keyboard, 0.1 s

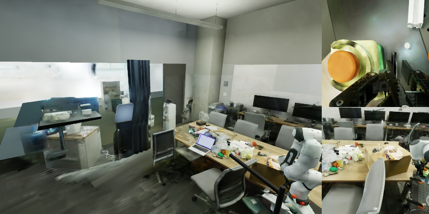R 1284 1176 1189, 20 89 -41, -96 27 11, 21. Camera 1215, 0 26 97, 100 0 0

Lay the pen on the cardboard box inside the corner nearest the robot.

-
